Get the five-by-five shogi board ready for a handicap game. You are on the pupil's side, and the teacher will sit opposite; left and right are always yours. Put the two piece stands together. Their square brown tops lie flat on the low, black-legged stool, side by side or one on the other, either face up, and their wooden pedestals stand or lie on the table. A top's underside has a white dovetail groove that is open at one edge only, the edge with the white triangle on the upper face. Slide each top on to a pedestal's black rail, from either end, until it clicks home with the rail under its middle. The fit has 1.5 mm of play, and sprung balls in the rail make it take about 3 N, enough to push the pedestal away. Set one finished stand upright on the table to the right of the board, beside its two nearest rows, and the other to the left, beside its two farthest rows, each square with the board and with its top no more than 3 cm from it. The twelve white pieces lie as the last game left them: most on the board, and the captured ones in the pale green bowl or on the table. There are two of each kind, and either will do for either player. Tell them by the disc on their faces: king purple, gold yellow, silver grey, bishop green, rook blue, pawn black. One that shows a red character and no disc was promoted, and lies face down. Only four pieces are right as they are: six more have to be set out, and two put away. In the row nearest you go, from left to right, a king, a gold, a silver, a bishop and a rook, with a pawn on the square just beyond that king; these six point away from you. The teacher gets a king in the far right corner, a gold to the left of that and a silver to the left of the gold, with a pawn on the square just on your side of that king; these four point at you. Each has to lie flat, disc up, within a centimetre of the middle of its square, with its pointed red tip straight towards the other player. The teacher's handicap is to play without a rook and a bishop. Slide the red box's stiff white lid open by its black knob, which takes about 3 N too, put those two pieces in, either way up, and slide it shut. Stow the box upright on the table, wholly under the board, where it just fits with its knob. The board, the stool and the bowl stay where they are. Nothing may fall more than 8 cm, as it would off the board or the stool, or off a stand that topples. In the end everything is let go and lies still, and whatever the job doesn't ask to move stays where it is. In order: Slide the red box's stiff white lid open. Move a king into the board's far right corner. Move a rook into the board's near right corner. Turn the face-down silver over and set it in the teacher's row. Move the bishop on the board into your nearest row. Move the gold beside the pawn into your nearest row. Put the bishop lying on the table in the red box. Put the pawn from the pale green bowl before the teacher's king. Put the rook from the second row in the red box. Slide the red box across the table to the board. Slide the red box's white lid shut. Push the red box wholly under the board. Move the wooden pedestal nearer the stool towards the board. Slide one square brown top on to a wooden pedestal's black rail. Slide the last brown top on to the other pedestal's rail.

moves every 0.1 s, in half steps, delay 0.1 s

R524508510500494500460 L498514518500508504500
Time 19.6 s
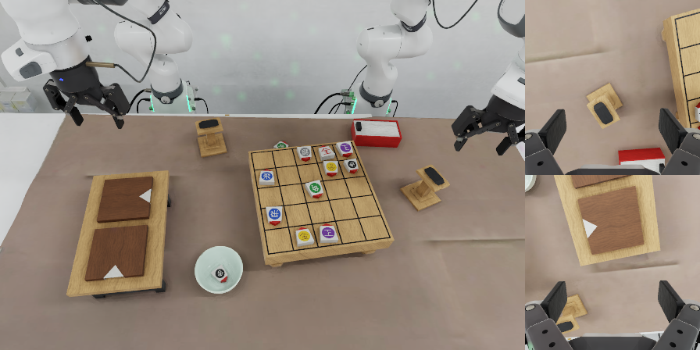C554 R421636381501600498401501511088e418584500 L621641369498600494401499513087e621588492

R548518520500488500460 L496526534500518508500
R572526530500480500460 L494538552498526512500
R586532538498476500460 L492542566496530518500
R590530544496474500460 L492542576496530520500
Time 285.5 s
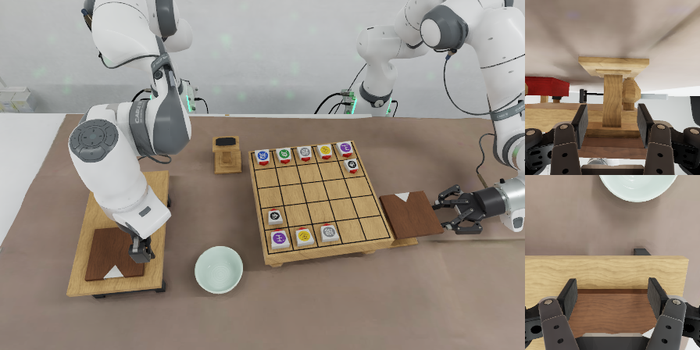C554 R444682336500600500510500401070e428612455 L620702363408537489513503401051e632610456

R498496502
R498496504
R500498504
hold
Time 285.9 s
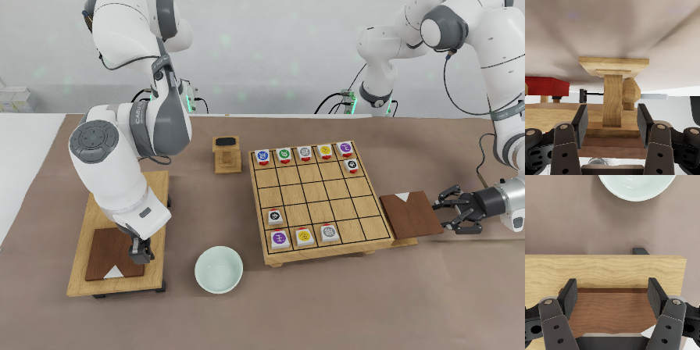C554 R444681335500600500510500401070e428613454 L620702363408537489513503401051e632610456

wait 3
R500514502
R500528502
R500526502
R500532502
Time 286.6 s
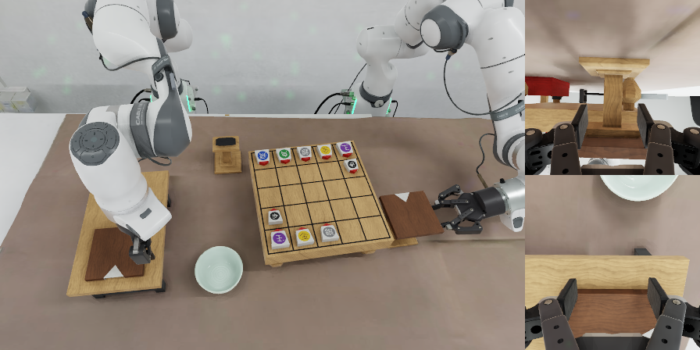C554 R444683336499600501510501401070e428613454 L620702363408537489513503401051e632610456

R502530500
R502530500
R502524502
R502522502
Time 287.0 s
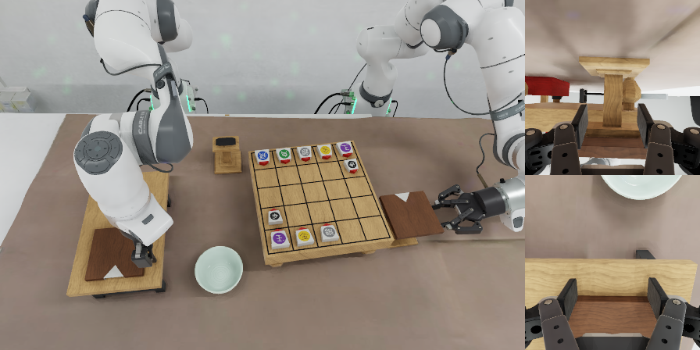C554 R444687335499600501510502401070e428614453 L620702363408537489513503401051e632610456

R502522502
R502522502
R502524502
R502520502
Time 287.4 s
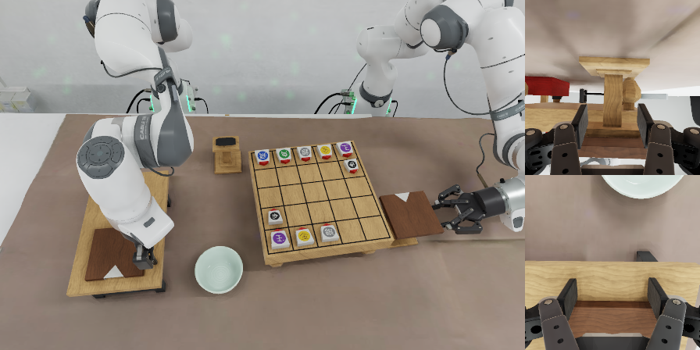C554 R444689335499600501510502401070e428614453 L620702363408537489513503401051e632610456

R502514502
R504508502
R502508504
R502508506
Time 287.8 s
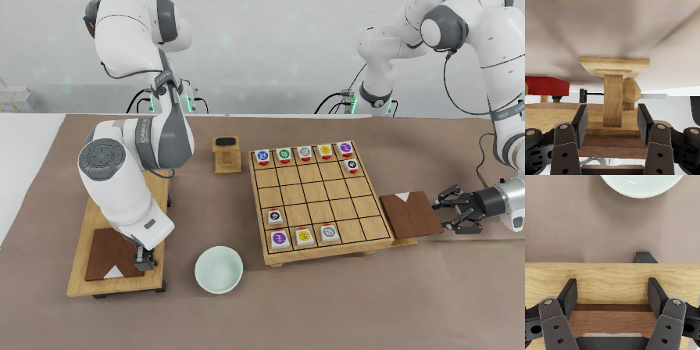C554 R444690335499600501510501401070e428614453 L620702363408537489513503401051e632610456

R502508510
R502506510
R502508510
R502508510
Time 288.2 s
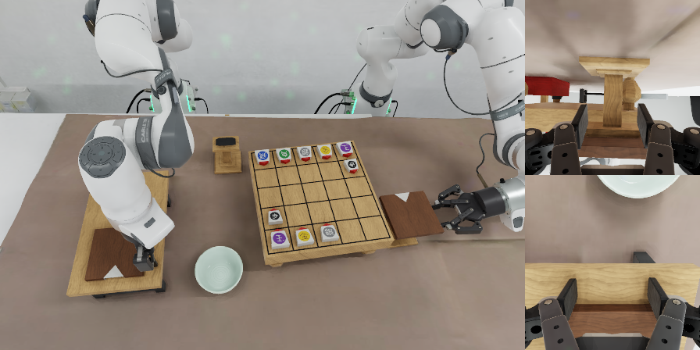C554 R444690335500600499510499401070e428613454 L620702363408537489513503401051e632610456

R502508510
R502508510
R502508510
R502508510
R502508510
R502498510
R502488510
R502488510
R502488510
R502488510
R502488510
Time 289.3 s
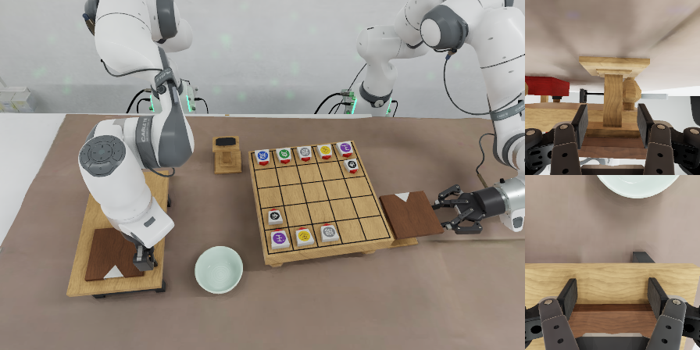C554 R444690335500600499510499401070e428613454 L620702363408537489513503401051e632610456

R486488506
R470488498
R456488494
R444488490
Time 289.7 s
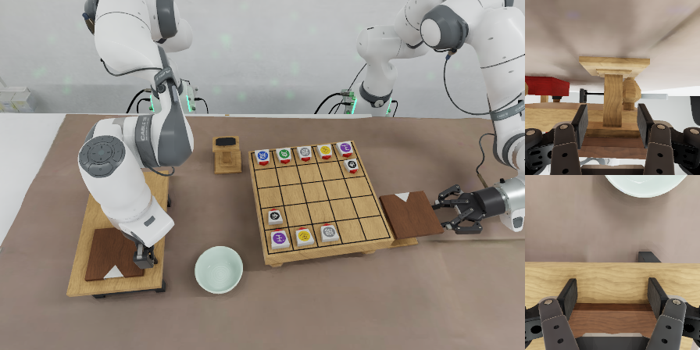C554 R443690336499600501510501401070e427613454 L620702363408537489513503401051e632610456

R438488490
R438490490
R454490492
R458490492
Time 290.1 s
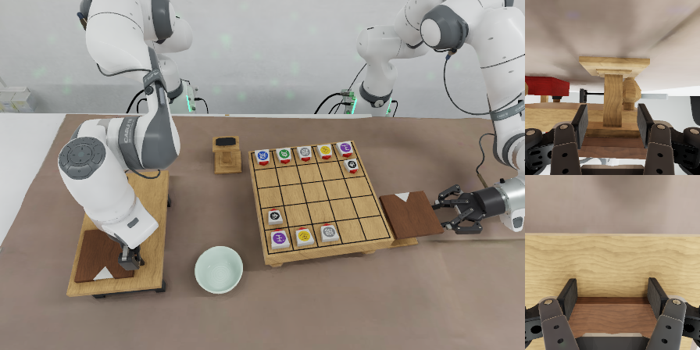C554 R435690335499600501510501401070e425613454 L620702363408537489513503401051e632610456

R464490494
R464490494
R468490494
R470490494
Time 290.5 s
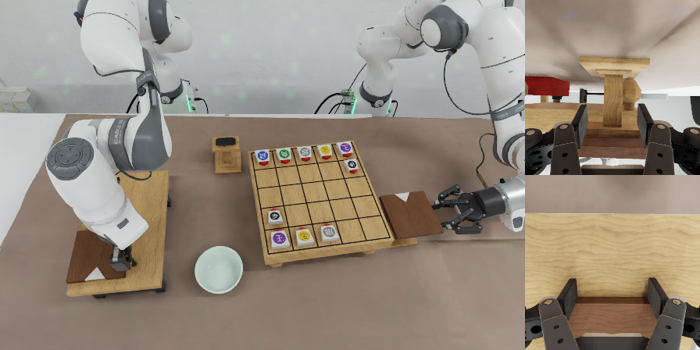C554 R431690335499600501510501401070e424613454 L620702363408537489513503401051e632610456

R472490494
R472490494
R470490494
R470490494
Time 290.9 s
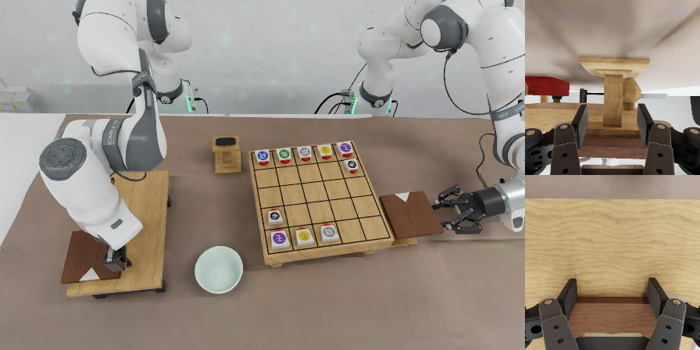C554 R429690335499600501510501401070e423613454 L620702363408537489513503401051e632610456

R476490494
R482490494
R488490494
R490490494
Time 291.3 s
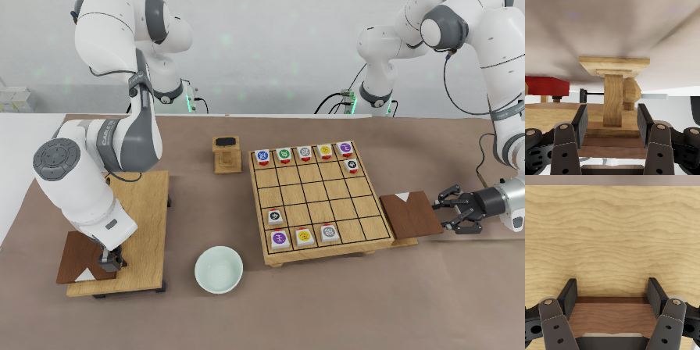C554 R426690335499600501510501401070e422613454 L620702363408537489513503401051e632610456

R490490494
R490490494
R492490494
R494492494
R500494496
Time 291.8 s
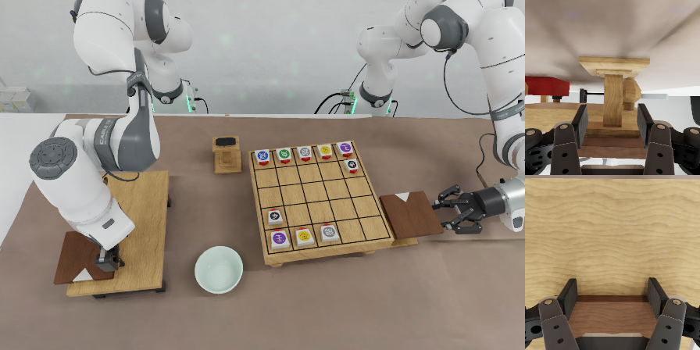C554 R425689335499600500510501401070e422613454 L620702363408537489513503401051e632610456

R504498496
R506498496
R506500496
R504500496
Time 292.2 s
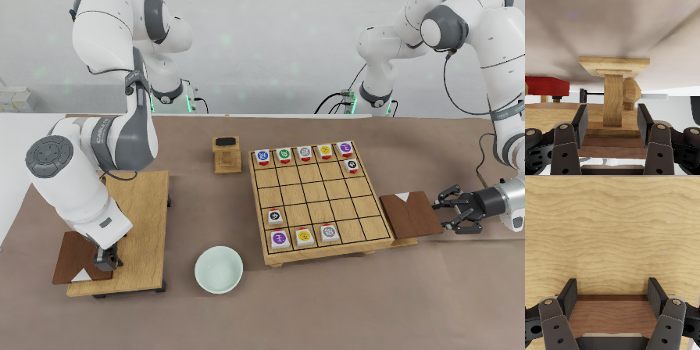C554 R425689334499600500510500401070e422612454 L620702363408537489513503401051e632610456

R502502498
R502504498
R500504498
R500504498
R500504498
R508490498 L514478502500498500507
R514474498 L526456504500498500507
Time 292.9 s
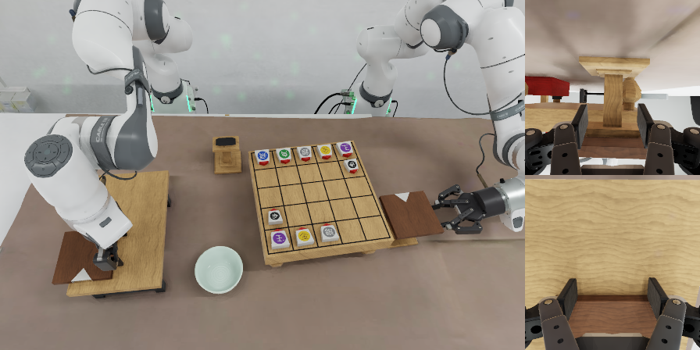C554 R425688334500600500510500401070e422612454 L620702363408537489513503401051e633610456

R510446498498508496474 L528414508500500496507
R502426498498514490474 L526380516502502492500
R492438498498522486475 L510370524506506488500
R480456500498528482490 L496376528506508486500
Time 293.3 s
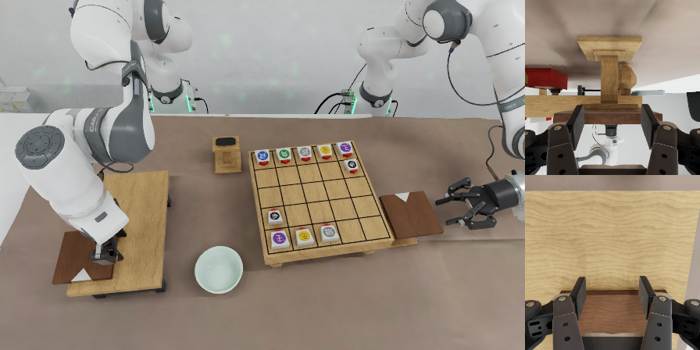C554 R426682334503600500508499400049e421612454 L623691363409539487514500401058e633606461

R474476502496532480500 L486390530508508486500
R480490506498528486500 L486428524508506488500
R480492508498530484500 L464456532506508480500
R482492508496534480500 L446474540504512472500
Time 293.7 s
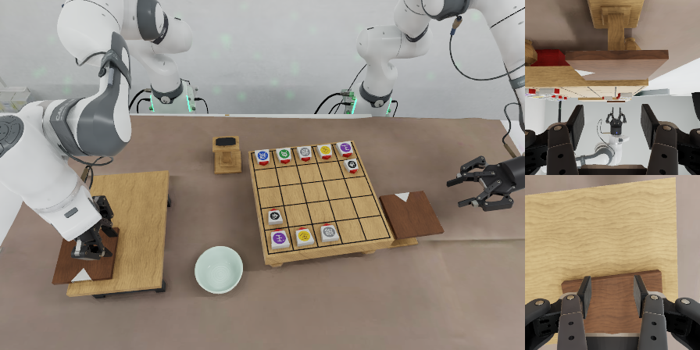C554 R423678333512599498497498400045e418612454 L622674366411545490511498401058e631598470

R482492510496534480500 L440482538502512470500
R476492512496538480500 L428486542500512466500
R476492514496540478500 L424494546498512462500
R480492516496536480500 L432502544500510466500
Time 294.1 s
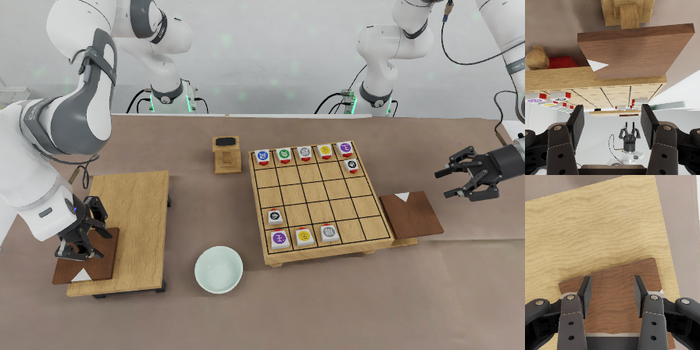C554 R419677332522597494482498402045e415610455 L613671370418558496502496400058e627593478

R478492518498538478500 L428502546498510466500
R478492518498538476500 L426506546498512464500
R480492518500536478500 L436506542498510468500
R476494518502536478500 L430504542498512466500
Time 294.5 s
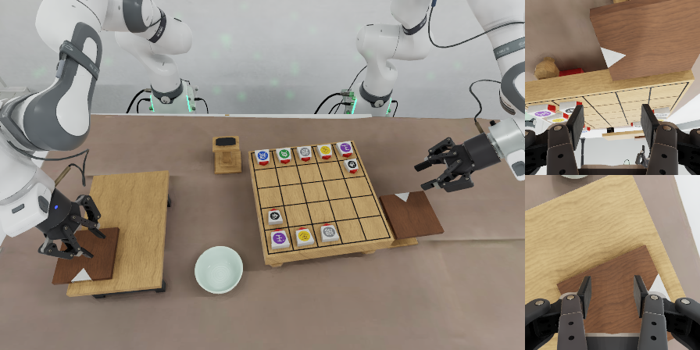C554 R416676331533594488467499406045e412608458 L601672376430571499494493400058e624589488

R476492518504538474500 L428504544496512464500
R480494516504534476500 L438504538496510468500
R476494516506534476500 L432504540496510466500
R476492514508534474500 L432504542496510464500
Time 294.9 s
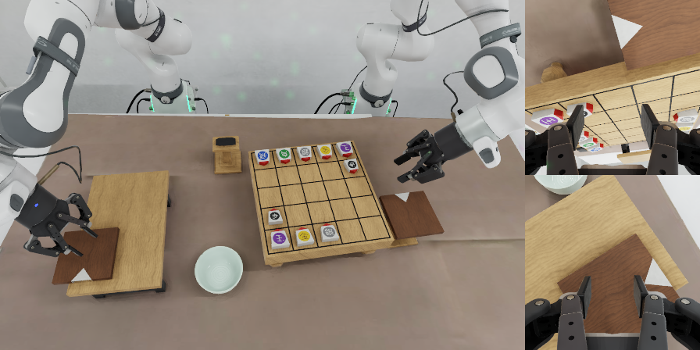C554 R411675332542589484454506411045e408607459 L590672381443582502484492402058e622587496

R480492514508532476500 L440504536496510468500
R478492516510532472500 L434502536492512468500
R480494516512534470500 L434504538490514466500
R484496518512530472500 L444506534492512470500
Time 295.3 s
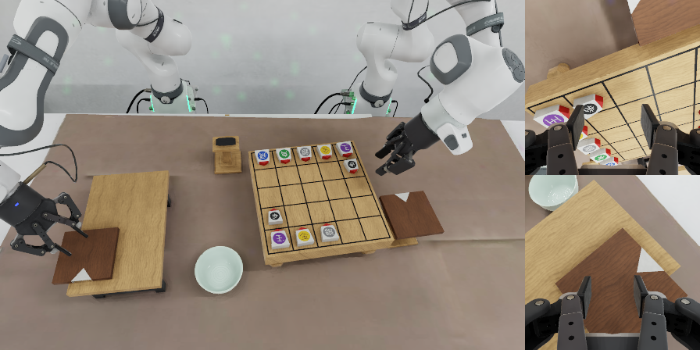C554 R407674331551583479444514418045e405607460 L579673387458591503475491404058e620586501

R480496516512532472500 L440504536488514470500
R480494516514534468500 L438504536486516468500
R486496516512528472500 L450504530488514474500
R482496516514530470500 L444502534486516474500
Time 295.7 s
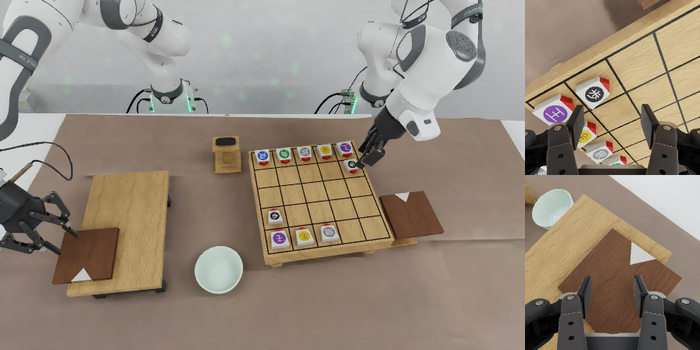C554 R402672331560576474436525427045e402607461 L568673392472596500463489408058e619585505

R480498514516532466500 L442502534482520472500
R486498512514526472500 L454502528486516476500
R480502512518524468500 L446502532484516476500
R478504510520526464500 L442502532482520474500
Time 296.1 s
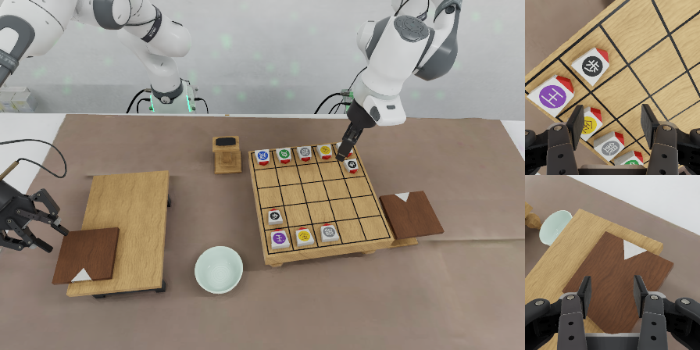C554 R398671332566568469432537437045e398607462 L558674397484599494451487414058e618585508

R484508506518522470500 L454502526486514478500
R478510504520522466500 L446502530484516476500
R478508502522522462500 L444502530482520474500
R482506500520518468500 L454502522484516478500
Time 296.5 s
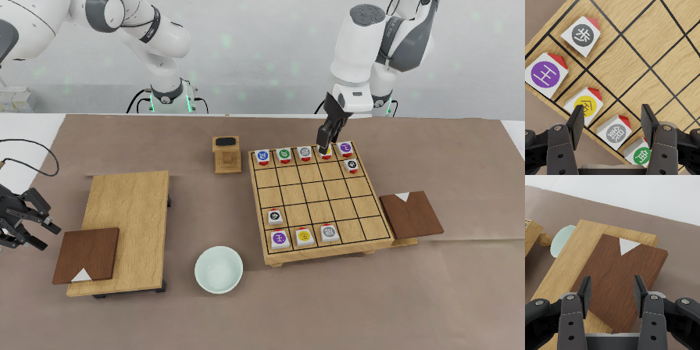C554 R394671333573559466433552446045e395608461 L549674402495599487439487422058e616585510

R476506498520520466500 L446502526482516476500
R472502494522520462500 L440502526480518474500
R478502492518518468500 L450504518484514478500
R476504492520518466500 L440506522482516478500
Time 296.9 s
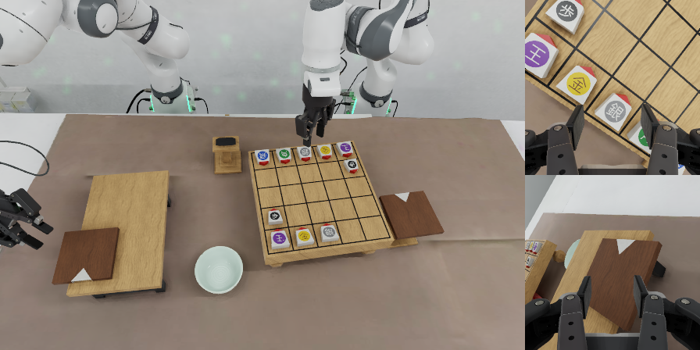C554 R389671333579549464439566456045e390611461 L540674408505597477429488431058e614585511

R476506492522518464500 L438508522480516476500
R482506494520516466500 L444510516482514480500
R480512494522514464500 L436510522478514480500
R480518494524512462500 L432508522474514480500
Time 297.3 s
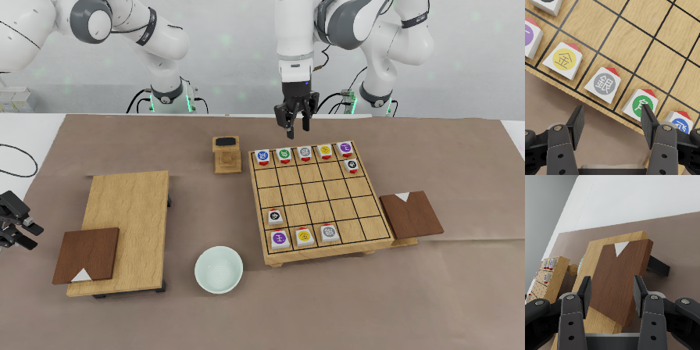C554 R385672333583539460447578466045e386614460 L531674413512593466420489441058e612585512

R484518494522510466500 L440506518478512484500
R484522492524510462500 L432506522476512484500
R484524492526510460500 L430504522472514484500
R486520492524508464500 L440504516474510486500
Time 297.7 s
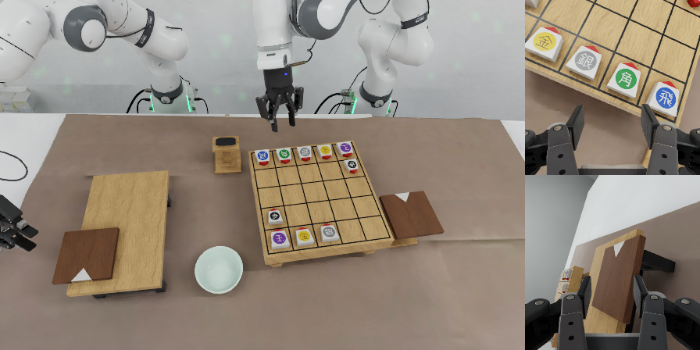C554 R382674333587528459460588475045e382619458 L521674419515587452413488452058e609585512

R484522494524508462500 L434504522474510484500
R484522494524510460500 L430504522472512482500
R486520494522508464500 L438500516474508484500
R490522494522508464500 L428500520472510484500
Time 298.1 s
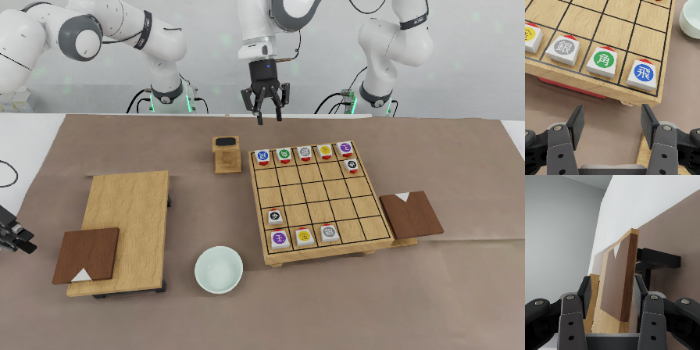C554 R379678333589517457475595484045e377625457 L512675425515577438408489463058e606586511

R494522494524506464500 L422500518470512484500
R498518494522506468500 L430500512474508488500
R518522496518504472500 L424502516472510486500
R538524500516502476500 L420500518470510486500
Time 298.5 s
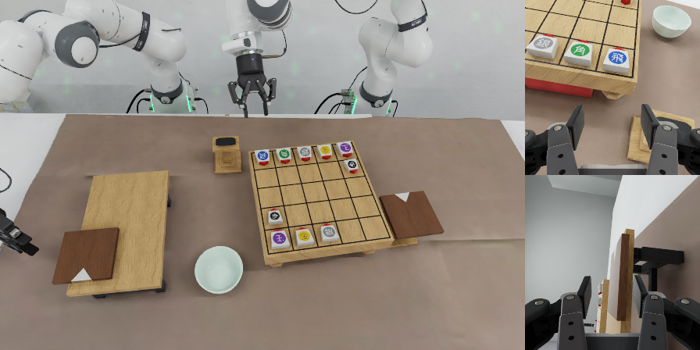C554 R377681333589507455488599492045e375629456 L502675431514567427404492474058e601587508

R544522502514502482500 L428500514474508488500
R550522506514502484500 L420506518472510488500
R552522506514502486500 L416510516468512486500
R546522506512502488500 L426512512472508490500
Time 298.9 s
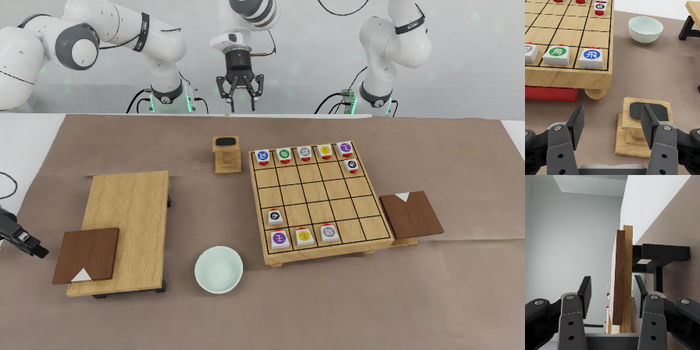C554 R381684332589501455496600495045e374631455 L492675436510554417401496485058e594590505

R536516504512504492500 L434540504476504492500
R526512504510504496500 L444562494480502494500
R520508502510504498500 L450576484480502496500
R518506502508504500500 L462590476484500498500
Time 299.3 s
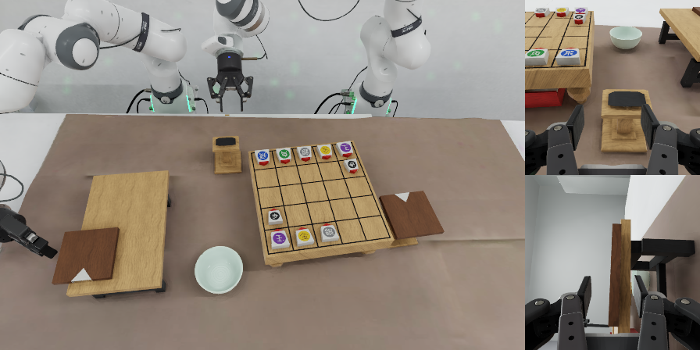C554 R385686333590498456500600496045e375631455 L484680440506544411400501494058e586594501

R516506502508504500500 L470594472488496500500
R516506502508504500500 L478588468490494500500
R516504504508502500500 L482558468492494502500
R512504506508502500500 L484546466490494502500
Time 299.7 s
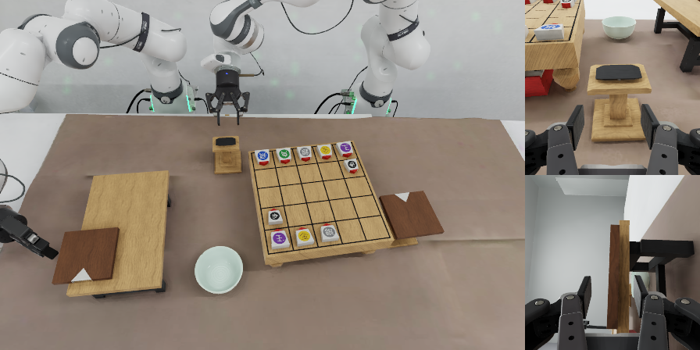C554 R385686332589499455500600497045e375630455 L481694440504542409400502496058e578599496

R508502506506500500500 L486536464490494504500
R502502504 L486532464490492504500
L486532466492492504500
R498504500 L486528466492494502500
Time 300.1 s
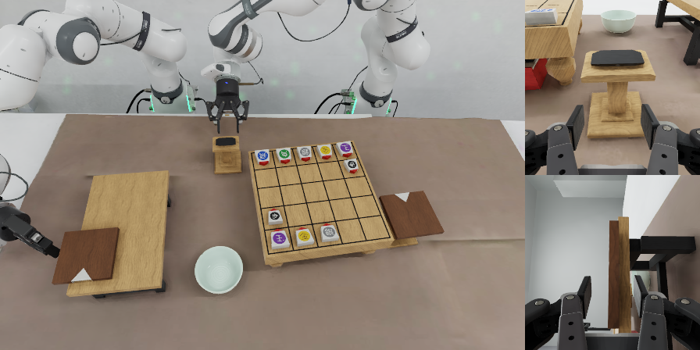C554 R387686333589500454500600500045e376628456 L481700438504541409400502496058e575602493

R498504500 L486524466492494502500
R498504500 L488522466492494504500e472530478
R498504500 L488520468492494504500
R498504500 L490520468492494504500
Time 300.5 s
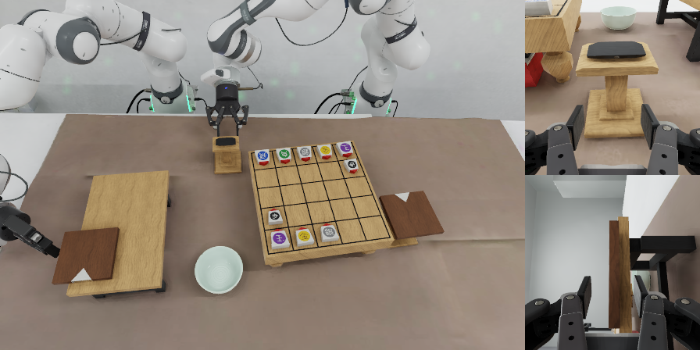C554 R387686333589500454500600500045e376628456 L481704436505541409400503496058e573604492

R498504500 L492520466492494504500
R498504500 L492516468494492504500
R498504500 L492510472494492504500
R498504500 L492506474494494504500
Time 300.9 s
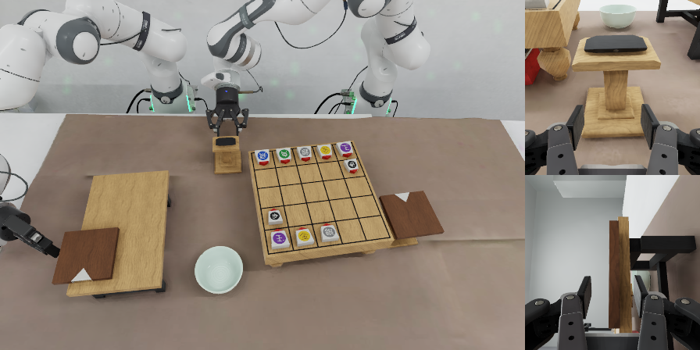C554 R387686333589500454500600500045e376628456 L481706435504540409400502496058e572605491

R498504500 L492504476494494504500
R498504498 L492504476492494502500
L492504476494494502500
L494506478494494502500
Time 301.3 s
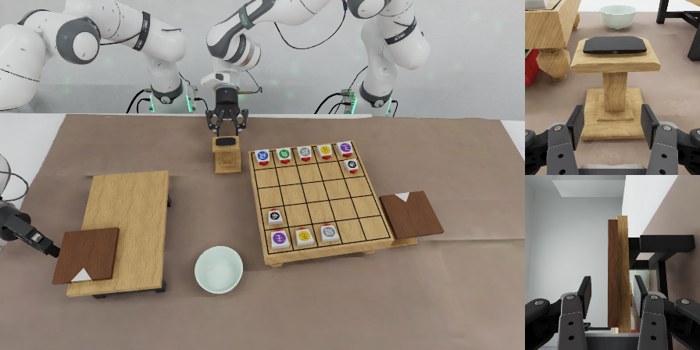C554 R387686333589500454500600500045e376628456 L480706434505540408400502496058e572605490

L494508484496496502500
L496506490
hold
L500496502
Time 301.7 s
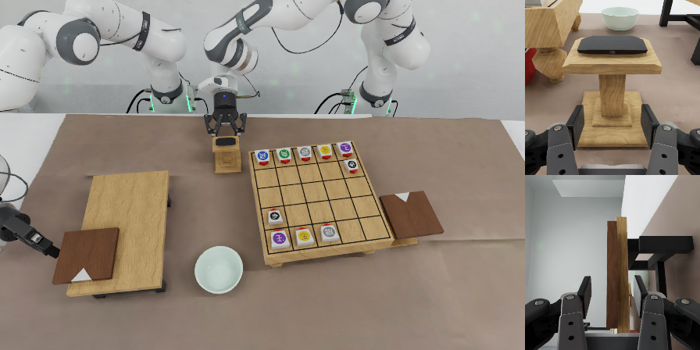C554 R387686333589500454500600500045e376628456 L479707431507538408400501493058e570608489

L500492504
L500492506
R502498502 L502492504
R502498502 L504494502
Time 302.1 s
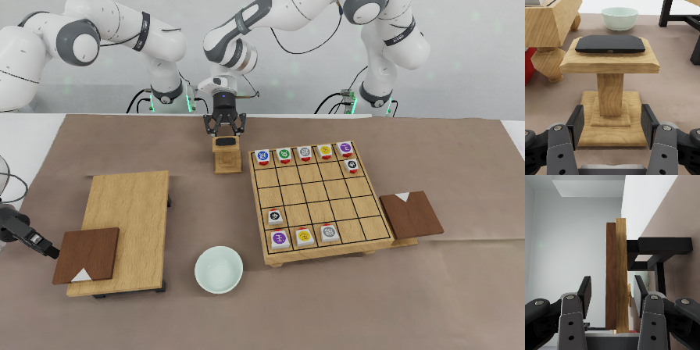C554 R386687333589500454500600500045e375629456 L479707431506538408400501493058e569608489

R502498502 L504494500
R502498502 L504494500
R502498502 L504494500
L504496500
L504498502
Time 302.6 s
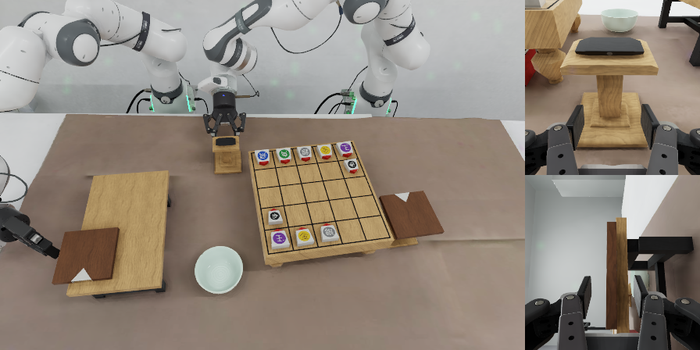C554 R386687333589500454500600500045e375629456 L479707431506537407400501493058e569608489

L504502502
L504502502
L506504502
L504502502
L504502502
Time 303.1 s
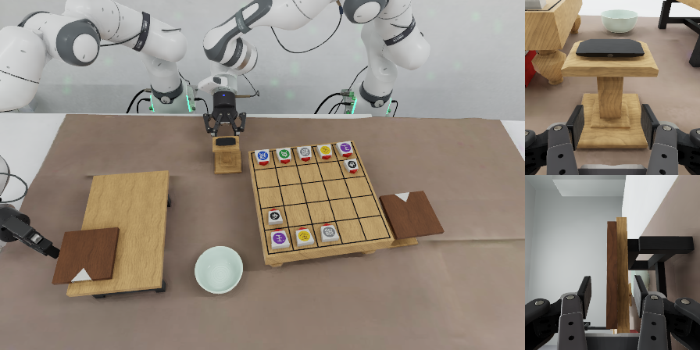C554 R387686333589500455500600500045e375629456 L479706431506537407400501493058e570608489

hold
hold
hold
hold
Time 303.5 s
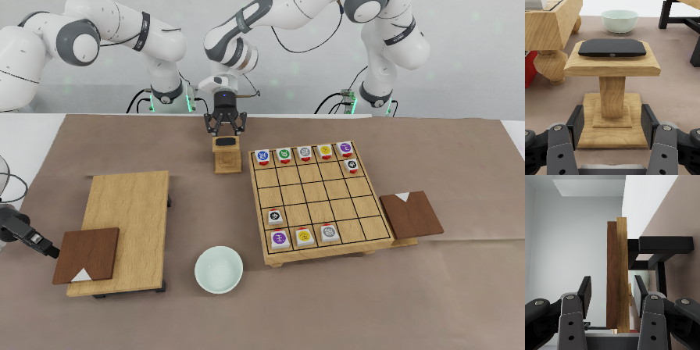C554 R387686333589500455500600500045e376629456 L480706431506537407400501494058e570607489

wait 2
R514500494 L500506490
R526498488 L500510480
R538498482 L500514472
R542498476 L500518466
R540498474 L498518462
R536496470 L494520460
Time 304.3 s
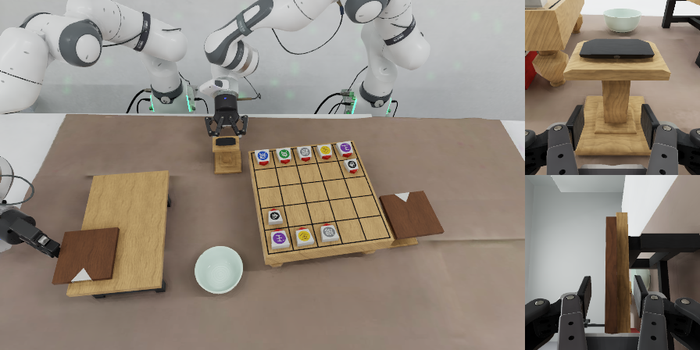C554 R392687332590501457499600500045e377629455 L481707428507538408400501493058e570607489

R524494476500508498500 L492522458
R510492480500508498500 L490526456
R502492484500508496500 L488524466
R496490486500508496500 L486522478
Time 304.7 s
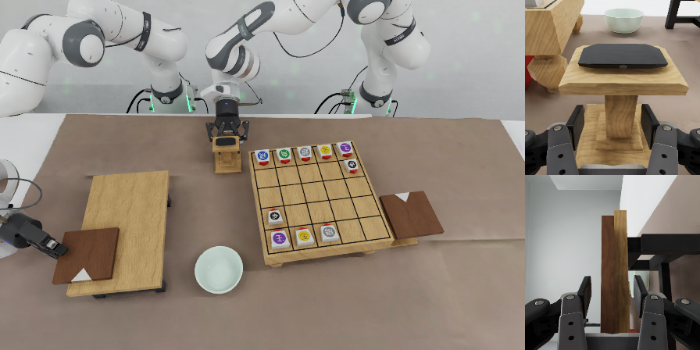C554 R396687330591502458499600501045e379629454 L482709423507538408400501493058e570608487

R496490486498508496500 L484518488
R496490486498508496500 L482514492
R498490490498508496500 L482512494
R500492494498506498500 L486510494
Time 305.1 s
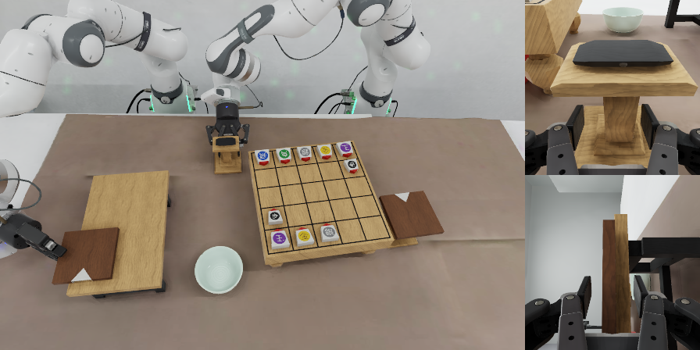C554 R396687329590501456499600501045e379629454 L482710421506537407400501494058e570609486

R500496500500504498460 L490506496
R500498504500502498460 L496502498
R498498506500500500460
R498498506500500500471 L502496502
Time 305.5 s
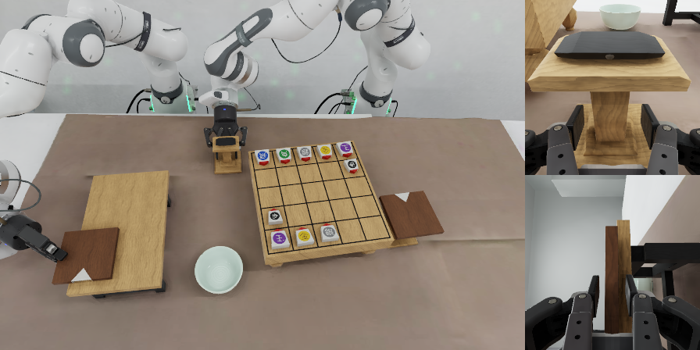C554 R396686328589500454500600500021e379629454 L480712421506538408400501494058e569610485

R500498506500500500486 L504494502
R502498504500500500488 L504496502
R502498502498500502488 L504496502
R502498500498500502488 L504496500
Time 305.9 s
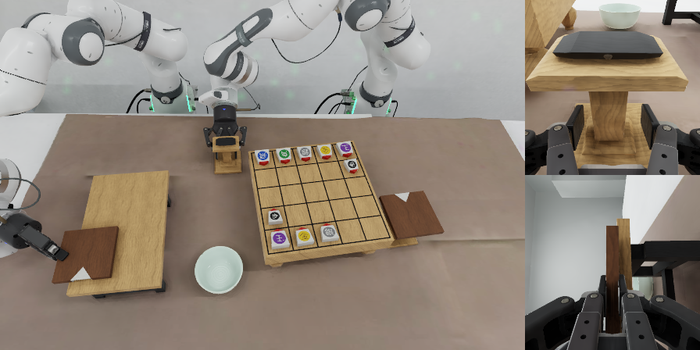C554 R395686328589500454501600501013e379628454 L480712421506538408400500494058e569611485

L504496500
L504496500
L504496500
L504496502
